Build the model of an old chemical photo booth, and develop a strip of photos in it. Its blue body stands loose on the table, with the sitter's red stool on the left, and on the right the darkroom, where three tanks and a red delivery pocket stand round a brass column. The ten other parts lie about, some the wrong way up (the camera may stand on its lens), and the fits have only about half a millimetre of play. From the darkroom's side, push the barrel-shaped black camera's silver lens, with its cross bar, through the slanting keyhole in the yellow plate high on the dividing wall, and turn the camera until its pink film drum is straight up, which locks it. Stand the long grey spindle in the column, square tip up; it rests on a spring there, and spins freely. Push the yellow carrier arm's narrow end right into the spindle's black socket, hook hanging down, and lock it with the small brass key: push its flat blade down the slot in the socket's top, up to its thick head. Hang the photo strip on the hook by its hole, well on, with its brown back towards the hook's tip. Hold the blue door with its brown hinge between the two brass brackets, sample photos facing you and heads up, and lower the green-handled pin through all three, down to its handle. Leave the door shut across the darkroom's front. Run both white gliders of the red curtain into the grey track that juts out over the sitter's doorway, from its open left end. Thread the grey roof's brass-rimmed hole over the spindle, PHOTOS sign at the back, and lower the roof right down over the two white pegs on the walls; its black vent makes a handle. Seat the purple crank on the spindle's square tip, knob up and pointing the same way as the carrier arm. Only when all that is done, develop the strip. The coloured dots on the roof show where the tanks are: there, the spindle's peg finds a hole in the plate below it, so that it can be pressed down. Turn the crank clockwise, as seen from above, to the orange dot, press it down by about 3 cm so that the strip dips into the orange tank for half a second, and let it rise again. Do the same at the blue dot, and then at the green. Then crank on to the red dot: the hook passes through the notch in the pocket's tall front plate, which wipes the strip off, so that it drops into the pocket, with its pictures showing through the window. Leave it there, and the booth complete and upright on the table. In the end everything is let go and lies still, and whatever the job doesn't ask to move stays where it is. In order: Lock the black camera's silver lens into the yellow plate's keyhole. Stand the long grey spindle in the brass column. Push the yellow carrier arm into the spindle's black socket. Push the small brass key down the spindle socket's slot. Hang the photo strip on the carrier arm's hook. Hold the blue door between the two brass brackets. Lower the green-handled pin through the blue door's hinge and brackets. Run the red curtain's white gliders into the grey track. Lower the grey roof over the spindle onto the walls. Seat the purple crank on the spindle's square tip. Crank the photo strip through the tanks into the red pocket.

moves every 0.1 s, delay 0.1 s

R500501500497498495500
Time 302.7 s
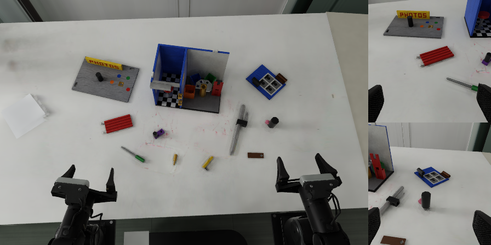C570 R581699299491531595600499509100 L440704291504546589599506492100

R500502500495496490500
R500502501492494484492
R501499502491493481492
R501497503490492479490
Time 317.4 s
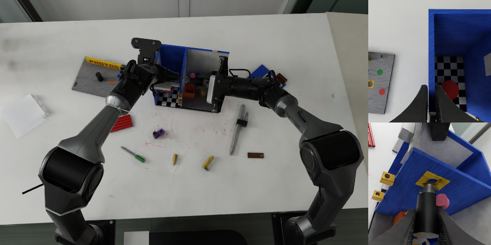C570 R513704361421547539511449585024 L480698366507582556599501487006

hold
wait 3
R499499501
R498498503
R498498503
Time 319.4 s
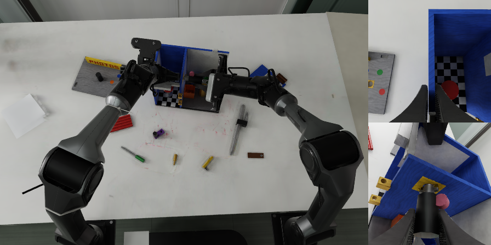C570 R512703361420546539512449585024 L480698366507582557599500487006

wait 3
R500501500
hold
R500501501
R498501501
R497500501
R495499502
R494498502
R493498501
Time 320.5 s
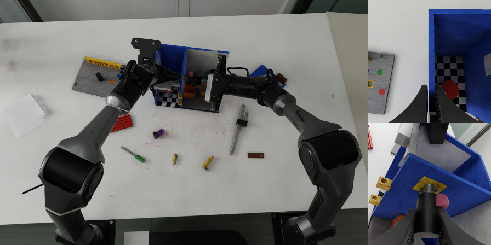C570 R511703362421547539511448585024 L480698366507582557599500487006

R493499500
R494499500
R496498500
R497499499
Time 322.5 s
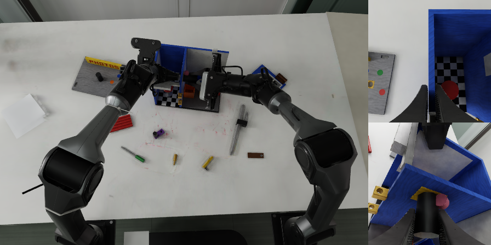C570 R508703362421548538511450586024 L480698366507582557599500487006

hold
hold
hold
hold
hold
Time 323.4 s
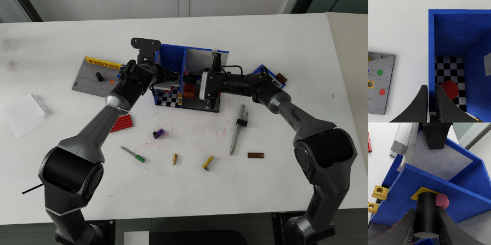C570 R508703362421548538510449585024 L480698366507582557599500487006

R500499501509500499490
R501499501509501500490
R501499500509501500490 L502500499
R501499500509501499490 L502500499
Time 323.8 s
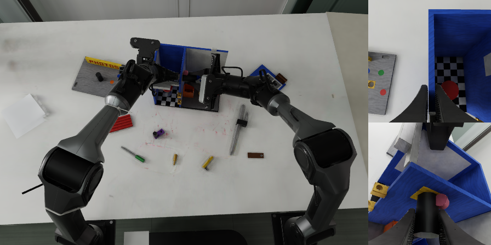C570 R508703363421545541508441580024 L479698366507582557599500487006

R501499500509501499490 L502500499
R501499500509501499490
R501499500508501499490
R501499500508501499490
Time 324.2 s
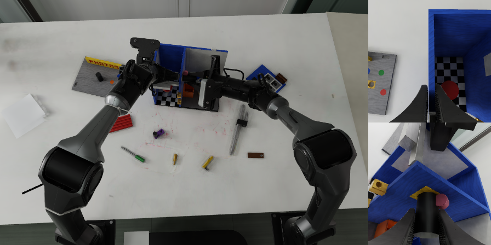C570 R507703363421541545508433574024 L479698366507582557599500488006

R501499500508501499490
R501499499509501499490
R501499499508501499490
R502499499508501500490
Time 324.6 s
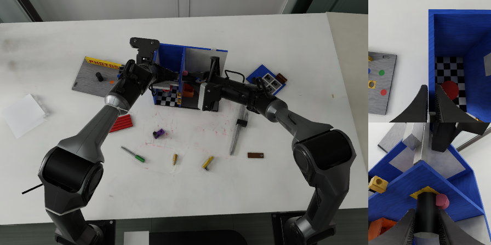C570 R507703363422538549507426567024 L479698366507582557599500488006

R502499499507501500490
R502499499507501500490
R502499499507501500490
R502500499507501500490
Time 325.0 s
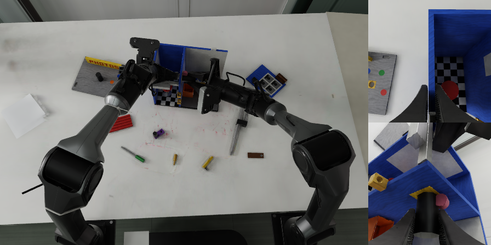C570 R507703363422535553506421561024 L479698366507582557599500488006

R502500499507500500490
R502500499507500500490
R502500499507500500490
R502500499507501500490
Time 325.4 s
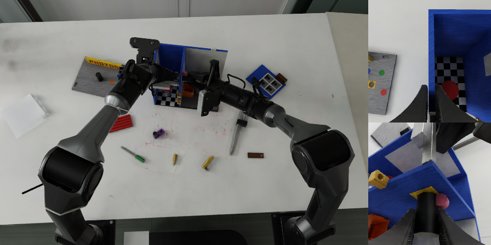C570 R507703363423531555505416554024 L479698366507582557599500488006

R502500499508501500490
R503500499508500500490
R503500499508500501490
R503500499507500501490
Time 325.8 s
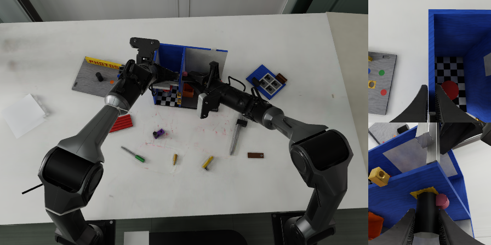C570 R507703364423528558504412547024 L479698366507582557599500488006

R503501498507500500490
R503502498507500500490
R503502498505500500490
R503502498
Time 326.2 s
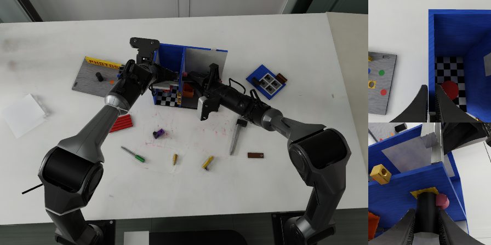C570 R507702364423523559503408540024 L479698366507582557599500488006

R503502498
R503502498
R503502498
R502501498
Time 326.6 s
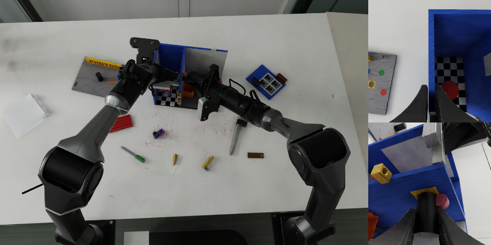C570 R507702363423522560503408539024 L479698366507582557599500488006

R502501499
R501501499
hold
hold
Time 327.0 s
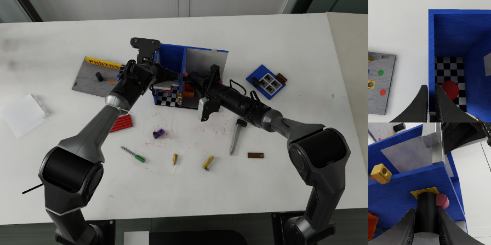C570 R508703363423522560504408539024 L479698366507582557599500487006

hold
R500501499500500500514
R501501500500500500510
R500501500500500500508
hold
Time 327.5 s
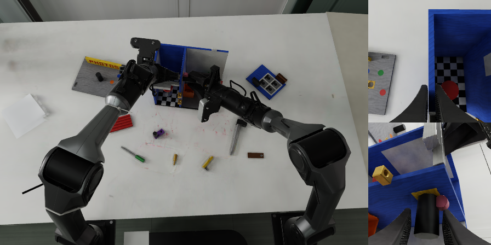C570 R508702363423521560504408538033 L479698366507582557599500487006

R501501501
hold
L499500500500500501519
L499500500500500501519
L499502500500500501514
L496512496497500502500
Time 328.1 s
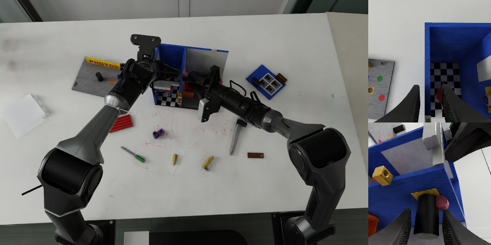C570 R508702363422521560504408538033 L481694367509579560599499487023

L494516495496500503500
L495515495496500503500
L496512497497499502500
R503499499 L496505495497499502500
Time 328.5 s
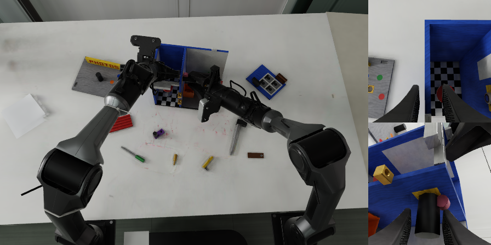C570 R508703363423522560504408539033 L480696367508580559599499487024

R506497498 L496498491497500501500
R508496495 L496492488
R508495493 L497487487
R512494491 L498482487
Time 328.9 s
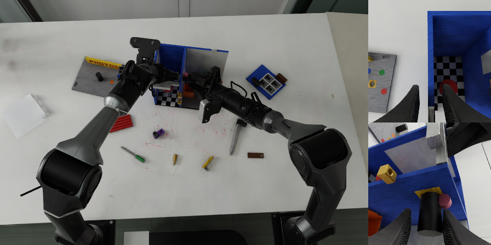C570 R509703362423522560503408539033 L479696365507582557599501487024

R514493489 L499481486
R517492488501500499500 L499481487501500499500
R518492487501501497500 L499480488502501498500
R512486484504500491505 L498480488503501498500
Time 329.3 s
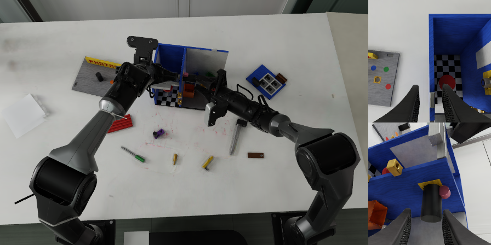C570 R513702359424524560503408540033 L479690362507581558599501487024

R506480481507500485505 L497479488504502498500
R507489477506499480507 L494475482505503497500
R510500474504500477505 L492469478507503497500
R511512479501500478505 L490465474508504496500
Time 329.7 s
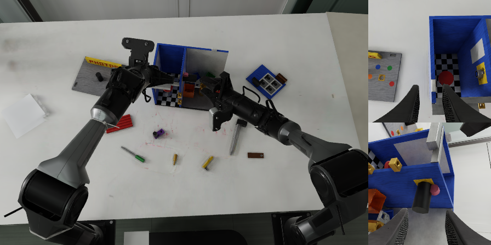C570 R517697353428531562489406533041 L477684357509579561599500485024

R510518484500499479500 L489464472509504496500
R509518489499499482500 L489467473509504496500
R509519490499499483500 L487469472509503496500
R509520490498499483500 L485471470509503497500
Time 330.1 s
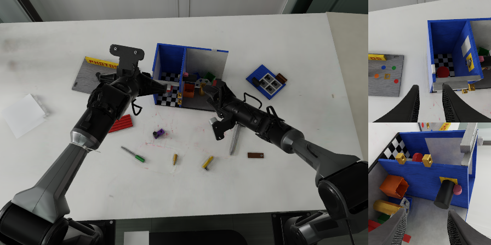C570 R520702348436546562468411533044 L474674347514573567598499480024

R509520491498499484500 L485473470509504497500
R510520491498499484505 L485475468510504497500
R510519491498499483505 L485477466511504497500
R511519491498499483500 L485479466511504497500
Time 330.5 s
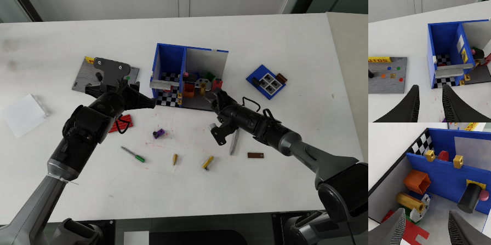C570 R523708346445558561453419534047 L469666336519566573597499476024

R512518491498499483500 L484482465512504497500
R513517491499498483500 L484485464513504498500
R513516491498498483500 L484488464513504498500
R515516491498498482500 L484492464513503498500
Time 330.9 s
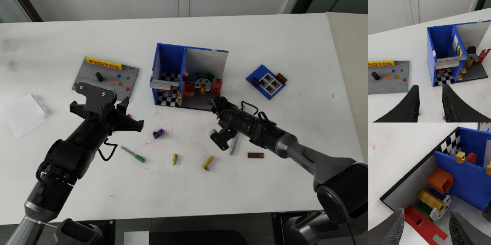C570 R527714343456568559438430535049 L464661323523556580596502471024

R517516490498498482500 L483496463513503499500
R516514491498498483500 L485498466512503499500
R519514490497497481500 L486501470511502500500
R522515488496497478500 L488504472511502499500
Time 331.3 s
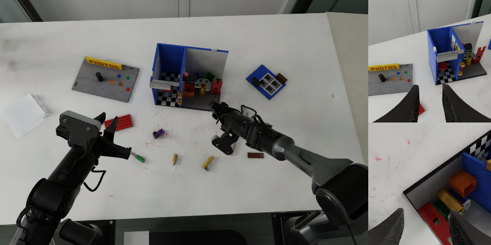C570 R531719341468576557425443534049 L459661311526545585594506468024

R525515487496498476500 L492502482508501499500
R526512488497498476500 L496499492505500499500
R527509490497497476500 L499496499
R525506491497497478500 L499495501
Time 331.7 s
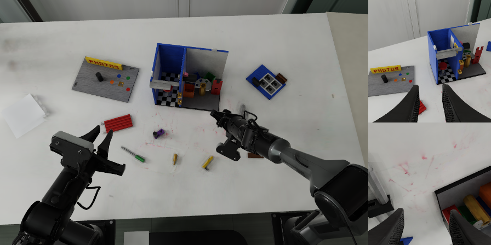C570 R539723336487584553412465533049 L457662305527539588594508468024

R521504493498498482500 L500496501
R517502494498498485500 L500497500
R514501496499498487500 L500497500
R512500497499498488500
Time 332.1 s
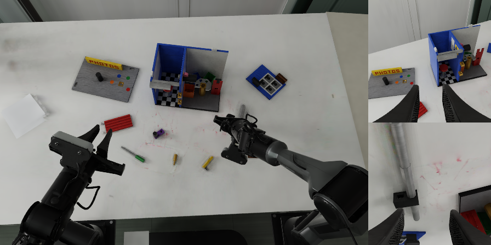C570 R545725333501586551407482532049 L457661305527538589594508468024

R511500498499498490500
R510500498499498490500
R507500499500499493500
R507499498500498492500
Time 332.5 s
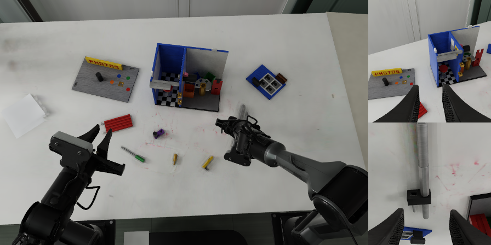C570 R548725332508586550405492530049 L457661305527537589594508468024

R507499498499497491500
R506500498499498492500
R504500500500498494500
R502500501500499497500
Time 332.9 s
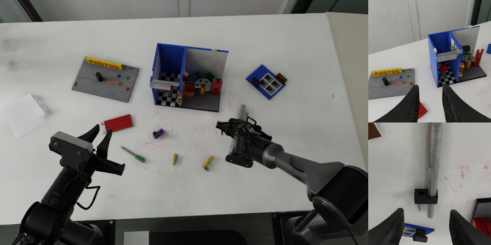C570 R549725331513586550404498528049 L457661305527537589594508468024

R502500502
R502500502
R502500502
R501500502
R501500502
hold
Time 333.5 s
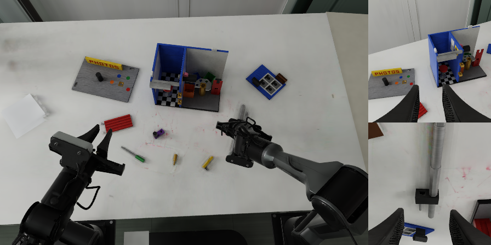C570 R550725331514585550404500528049 L457661305527537589594508468024

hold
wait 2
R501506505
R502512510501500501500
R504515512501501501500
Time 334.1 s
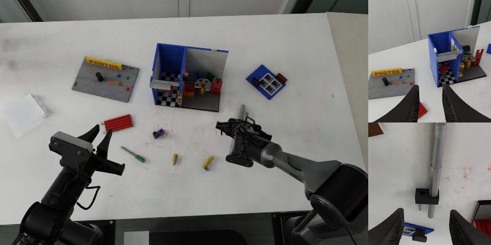C570 R550726332515585550404502527049 L457661305527537589594508468024

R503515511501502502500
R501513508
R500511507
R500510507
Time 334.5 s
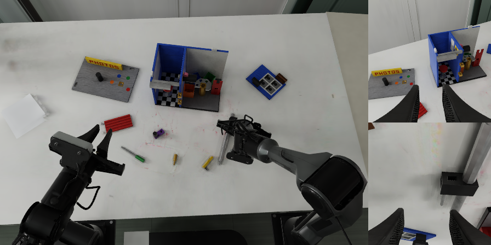C570 R551730335516585550404502528049 L457661305527537589594508468024

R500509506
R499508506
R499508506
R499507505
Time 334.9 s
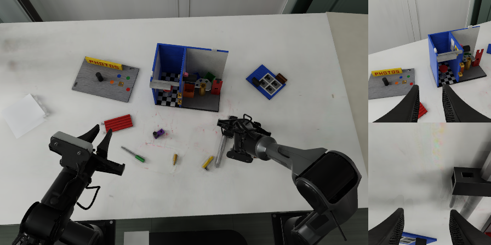C570 R552733337516585550404502528049 L457661305527537589594508468024

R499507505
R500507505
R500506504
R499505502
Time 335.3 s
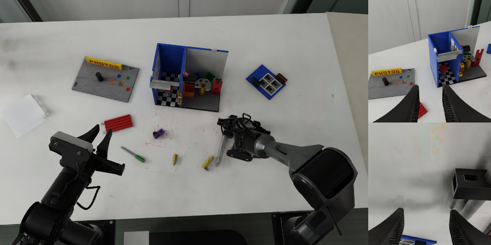C570 R553735338516585551404502528049 L457661305527537589594508468024

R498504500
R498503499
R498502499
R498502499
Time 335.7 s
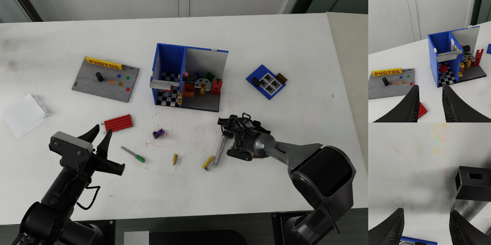C570 R553736339516585551404501528049 L457661305527537589594508468024

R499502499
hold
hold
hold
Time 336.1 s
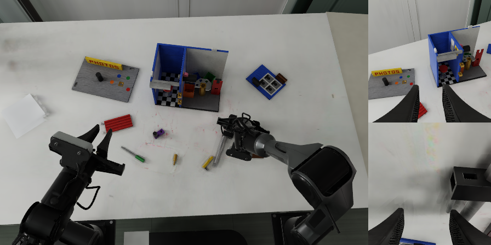C570 R552736339514585551404500528049 L457661305527537589594508468024

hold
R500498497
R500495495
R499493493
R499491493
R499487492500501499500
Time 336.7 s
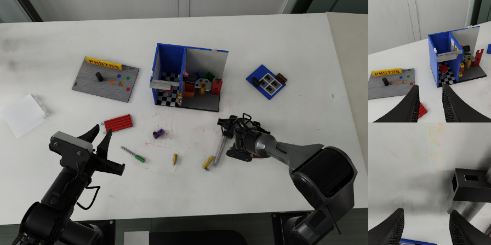C570 R552735338514585550404499528049 L457661305527537589594508468024

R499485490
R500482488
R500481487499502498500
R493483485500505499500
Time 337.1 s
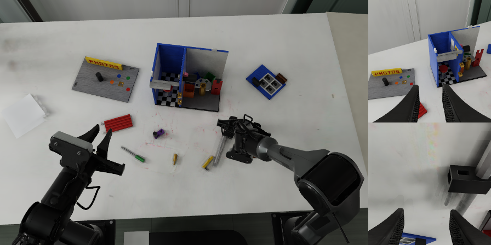C570 R551732335515585550404500529049 L457661305527537589594508468024

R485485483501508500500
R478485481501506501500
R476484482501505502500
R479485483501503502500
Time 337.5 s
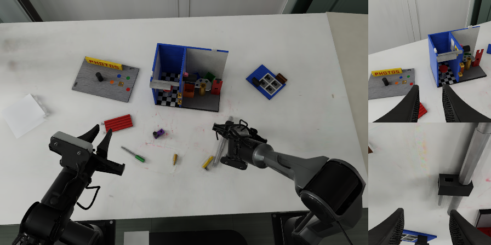C570 R547728329518585549406501533049 L457661305527537589594508468024

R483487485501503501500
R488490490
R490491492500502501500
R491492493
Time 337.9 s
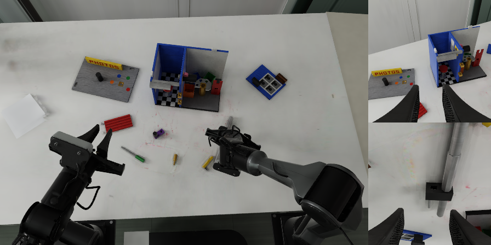C570 R542726325518585549406501534049 L457661305527537589594508468024

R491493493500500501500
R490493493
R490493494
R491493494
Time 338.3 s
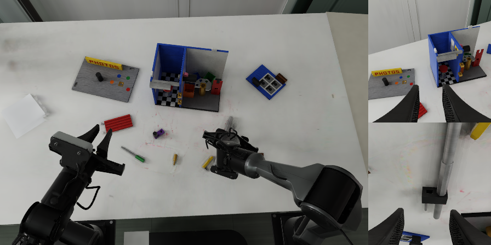C570 R540726323518586548406501533049 L457661305527537589594508468024

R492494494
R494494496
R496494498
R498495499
